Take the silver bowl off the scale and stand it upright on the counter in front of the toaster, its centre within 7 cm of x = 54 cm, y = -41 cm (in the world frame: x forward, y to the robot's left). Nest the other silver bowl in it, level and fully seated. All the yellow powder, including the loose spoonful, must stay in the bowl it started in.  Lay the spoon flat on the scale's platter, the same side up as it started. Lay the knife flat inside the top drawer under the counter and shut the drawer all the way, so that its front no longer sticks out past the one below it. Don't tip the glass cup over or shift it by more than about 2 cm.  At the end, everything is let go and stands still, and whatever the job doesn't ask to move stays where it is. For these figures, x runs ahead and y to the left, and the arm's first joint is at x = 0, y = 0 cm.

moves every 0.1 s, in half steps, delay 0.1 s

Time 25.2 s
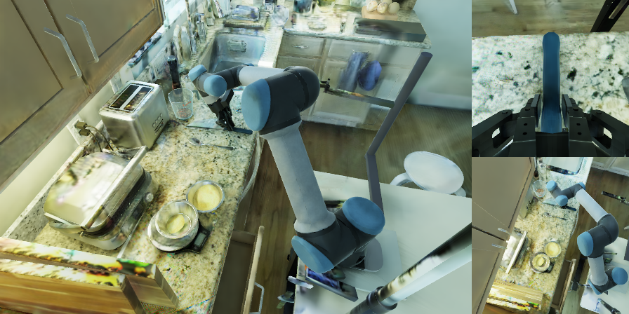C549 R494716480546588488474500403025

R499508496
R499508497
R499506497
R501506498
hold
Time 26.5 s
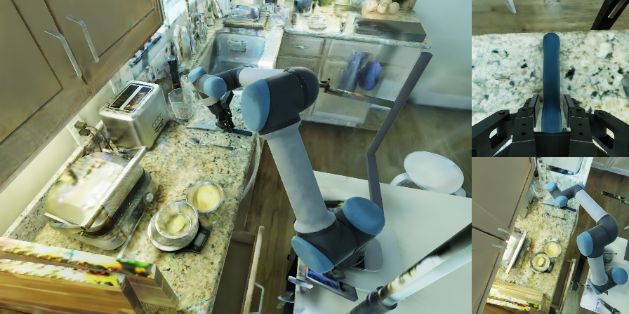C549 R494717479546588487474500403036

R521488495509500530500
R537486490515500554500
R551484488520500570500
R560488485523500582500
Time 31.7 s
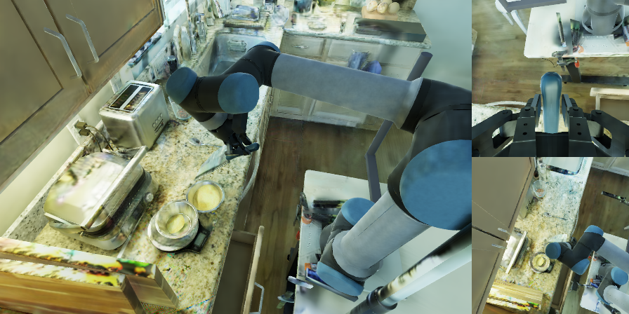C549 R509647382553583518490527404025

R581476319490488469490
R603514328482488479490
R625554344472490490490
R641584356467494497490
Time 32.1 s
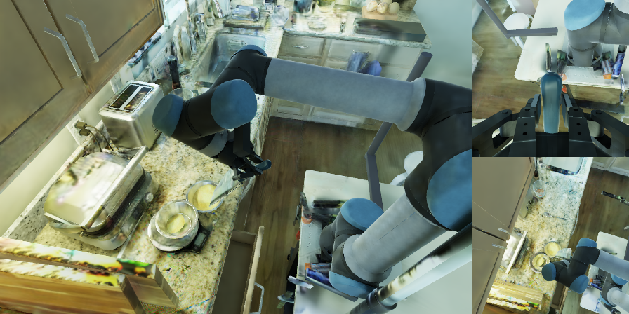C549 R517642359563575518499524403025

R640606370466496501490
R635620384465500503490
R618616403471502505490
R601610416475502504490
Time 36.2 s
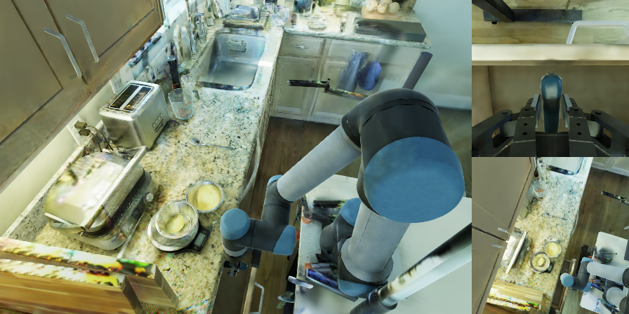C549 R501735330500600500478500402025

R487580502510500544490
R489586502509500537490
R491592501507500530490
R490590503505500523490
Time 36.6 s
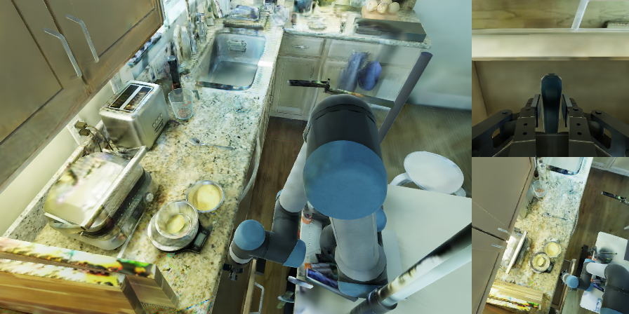C549 R498744330483598504478500402025

R489588502505500516490
R486578504502500511490
R486568504502500507490
R489548502
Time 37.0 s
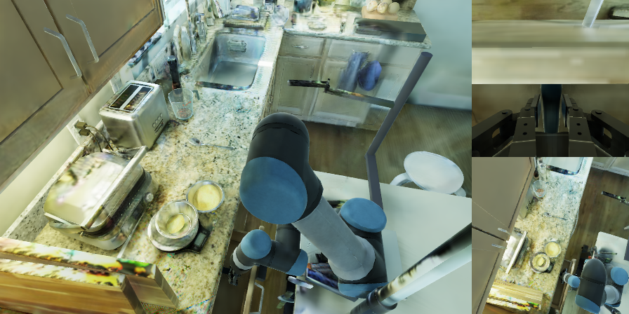C549 R497755330475597506478500402025

R491530501
R495518502
R497508501
R497506501
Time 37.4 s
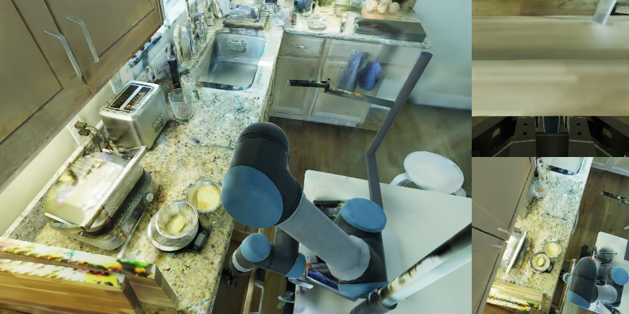C549 R496759331474596506478500402025

hold
hold
hold
hold
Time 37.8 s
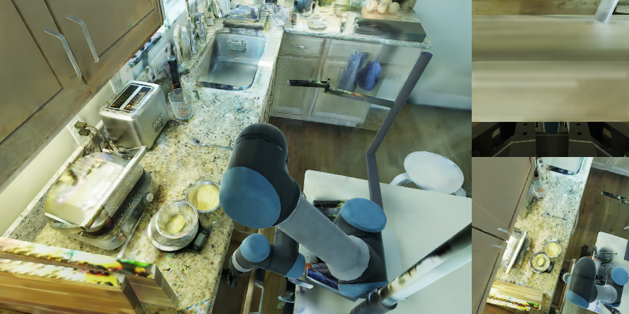C549 R495760331473596506478500402025

hold
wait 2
R502498501500500500514
R502498501500500500514
R502498501500500500514
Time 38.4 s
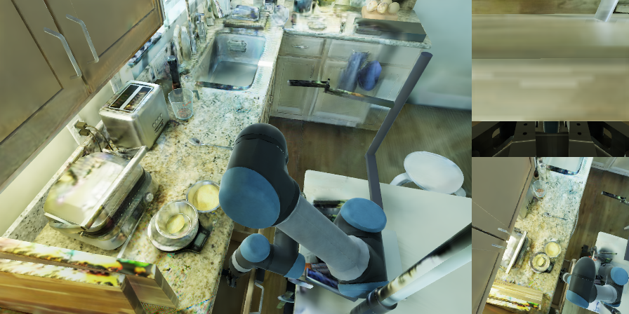C549 R495760331473596506478500402025

R502498501500500500514
R509474499500500500509
R514452496
R523418493499500496483
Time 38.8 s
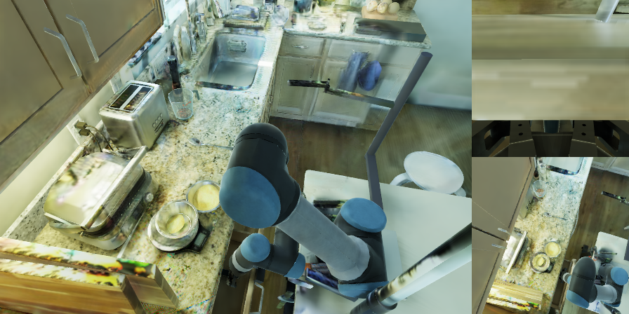C549 R496759331473596506478500402039

R530390491498500493483
R540372488497500490470
R545364486498500489470
R562366473496500486477
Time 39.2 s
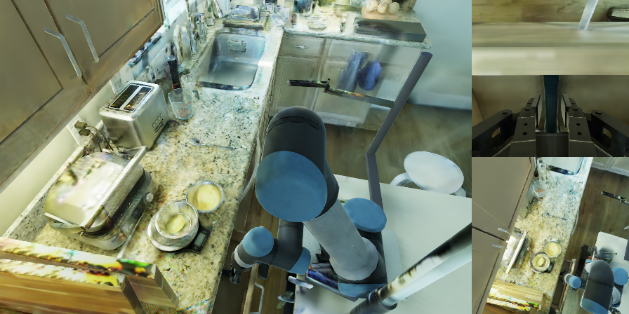C549 R498747330476597506478500402023

R579370462495500484480
R602400444491500482490
R623428432489500482493
R625478425489500482500
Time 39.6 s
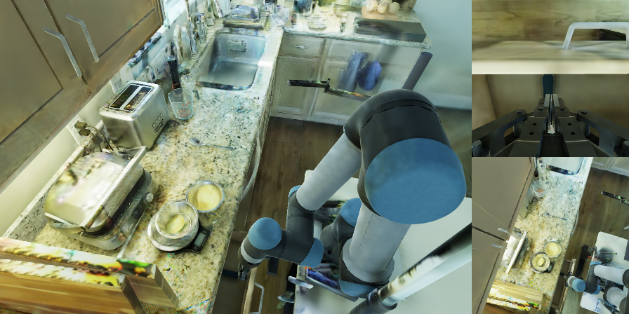C549 R507732326482598503478499403003

R623518420489500483500
R601562423493500483500
R579594425497498484499
R557608433501498485499
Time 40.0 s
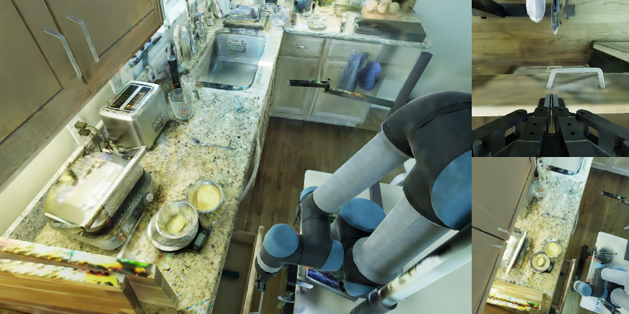C549 R521733317489599499478497403002

R544612441505498487499
R533596454506500489499
R525578464505500491499
R507554479504500495499
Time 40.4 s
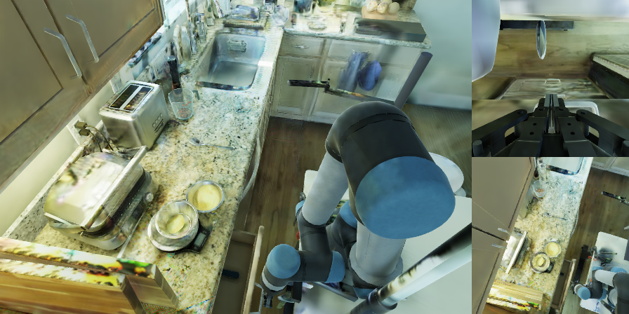C549 R526745310495600500478499402002

R493532489503500499499
R471518498503500503499
R454508505504500508499
R424504512506500515499
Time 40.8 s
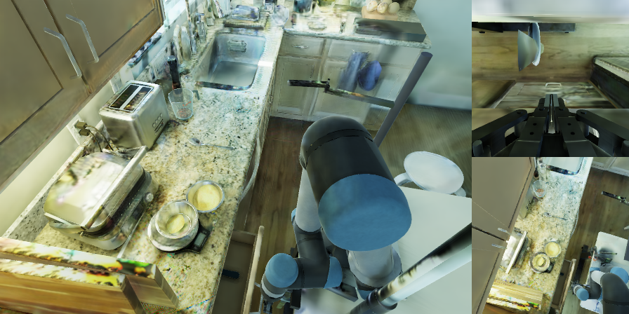C549 R526750308496600501478501402002

R401502519508500520499
R376500523513500530499
R360500526516502539499
R352500525521502550499
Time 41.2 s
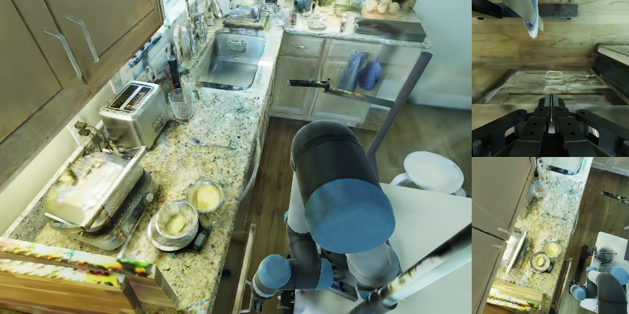C549 R516751310489599505478502402002

R350500525523502557499
R357500523523504561499
R366500520523504561499
R387498516520504553499
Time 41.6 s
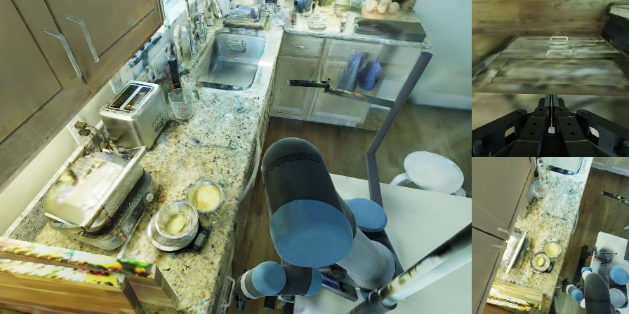C549 R499751313468594514476506403002

R407498512517504544499
R432498508512502534499
R450498504507502523499
R465498503505500516499
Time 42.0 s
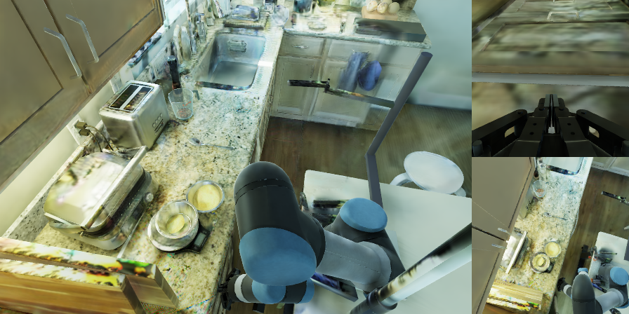C549 R487751315451585521473509404002

R474498502503500510499
R478498501502500507499
R483498500
R485498499
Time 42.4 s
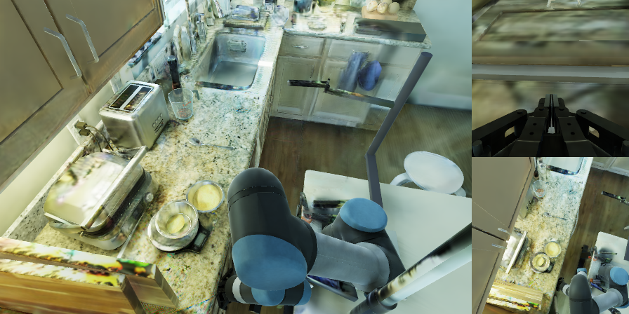C549 R484751316447582523473509404002

R490498499
R492498499
R492496499
R492496499
R492496499
R492496499
R492496499
R514488496490496492499
R534478493481492483499
R558460499474490466514
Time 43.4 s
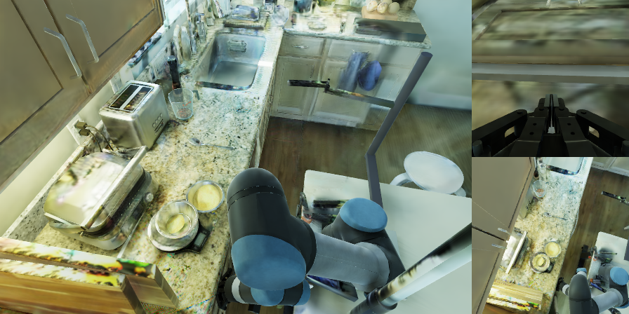C549 R484751316448582522473508404002

R576444507471490454500
R583428518473494444511
R586418525477496439511
R581394536490486444510
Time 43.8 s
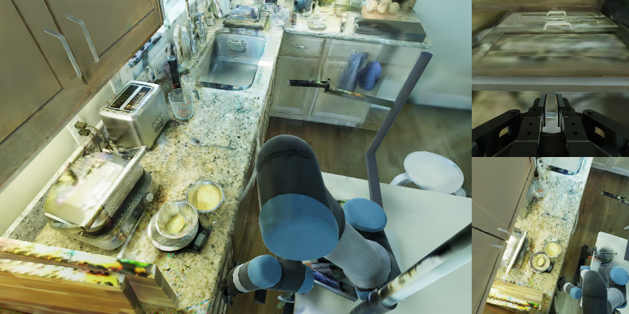C549 R491746317462592511478502403014

R574372542500476449507
R551352547517458463514
R531338551527442476514
R501344553536430489507
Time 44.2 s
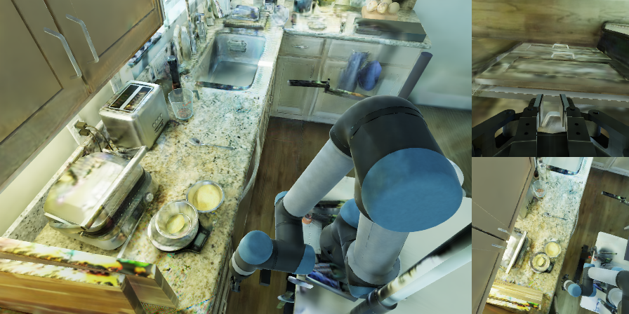C549 R499732321482598507487505401021

R477352554541424497505
R451370555545420505500
R432384557546420507500
R417396558547420510500
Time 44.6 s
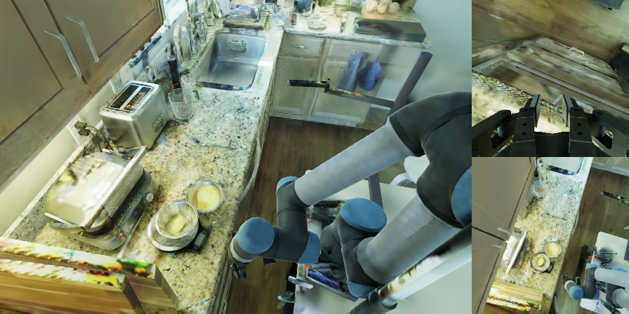C549 R498715328481597517518521404027

R406404557547418510500
R398408558547418512500
R394412557547418512500
R399420554542424512500
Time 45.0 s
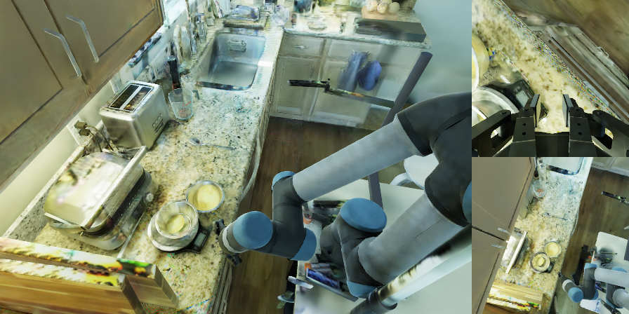C549 R487703335469591527547539421027

R404428552540430512500
R422442543533444509500
R435452535527454507500
R456468523518470504500
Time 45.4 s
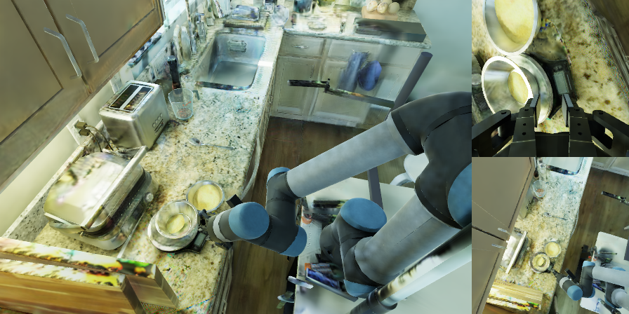C549 R476695341456585530565553445027

R472480514511482504500
R485488507506490502500
R490494503
R496496501
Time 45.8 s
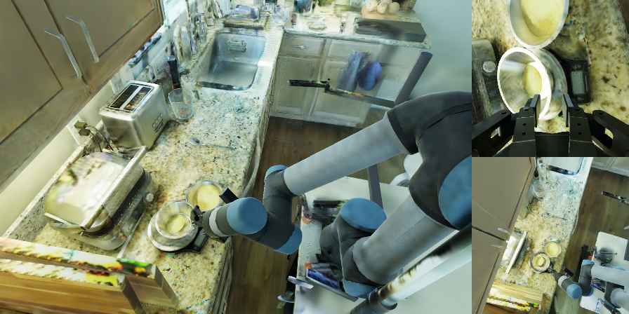C549 R472692343452582531569557455027

R496496501
hold
hold
hold
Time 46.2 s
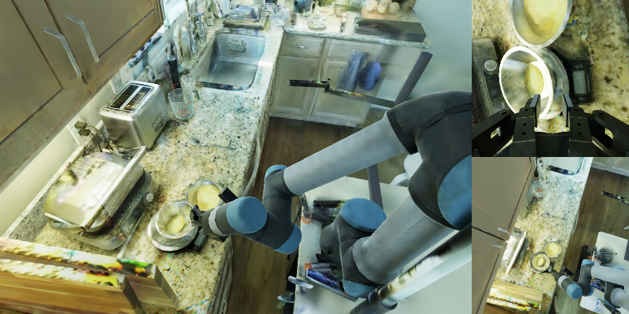C549 R471691343452582531569557456027

R487518506
R475538512
R464556519
R458568524
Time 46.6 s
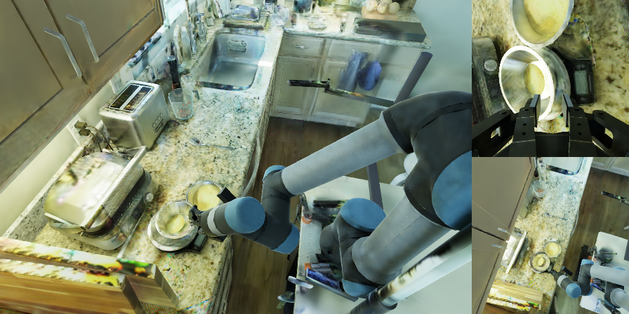C549 R471692344452582531569557456027

R461566522
R468558521
R478542516
R486526510
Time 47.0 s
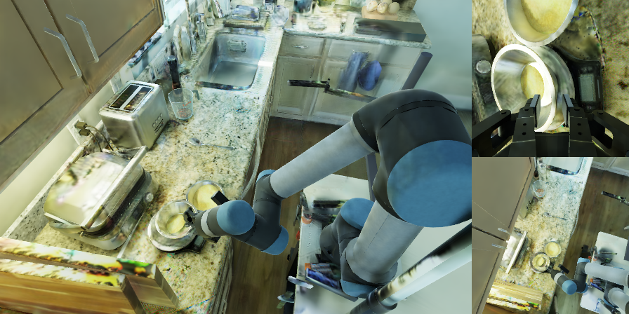C549 R465700346452582531569557456027

R492516506
R497508503
R500504500
hold
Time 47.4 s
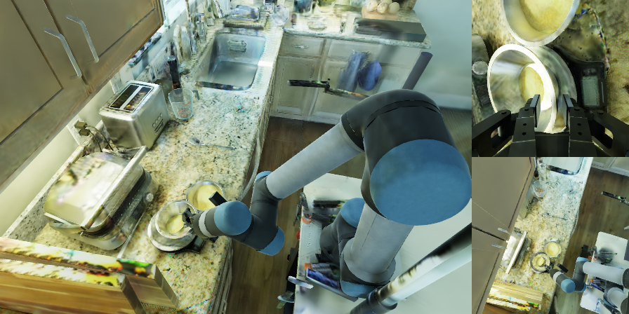C549 R464703347452582531569557456027

hold
hold
R500502500500500500473
R500502500500500500473
R500502500500500500473
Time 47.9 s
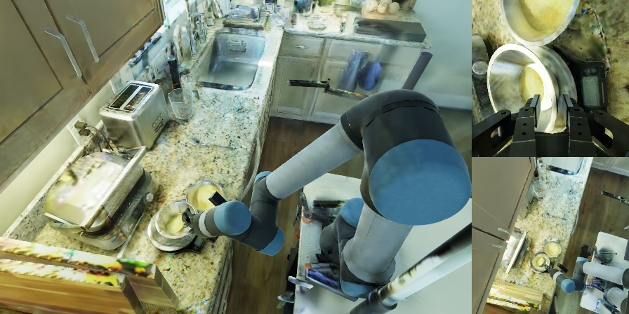C549 R464703347452582531569557456027

hold
R500502500500500500486
R502502501500500500492
R501478503500502500492
